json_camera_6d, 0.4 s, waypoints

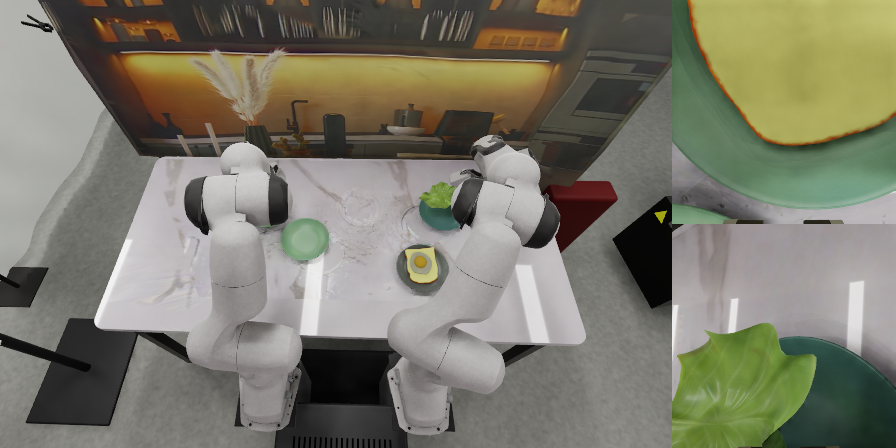R 450 -113 1349, -58 32 75, 81 29 51, 8. L -212 -71 1355, 35 60 72, 27 -80 54, 15. Camera 1183, -2 -53 -85
{"right": {"position": [0.450, -0.113, 1.349], "rotation": [0.052, -0.902, 0.428, 0.813, 0.287, 0.507], "gripper": 0.008}, "left": {"position": [-0.212, -0.071, 1.355], "rotation": [-0.899, -0.007, 0.437, 0.268, -0.798, 0.540], "gripper": 0.015}}

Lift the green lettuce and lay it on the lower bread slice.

{"right": {"position": [0.451, -0.113, 1.349], "rotation": [0.051, -0.902, 0.428, 0.813, 0.286, 0.507], "gripper": 0.006}, "left": {"position": [-0.202, -0.058, 1.389], "rotation": [-0.900, -0.014, 0.436, 0.262, -0.817, 0.514], "gripper": 0.016}}
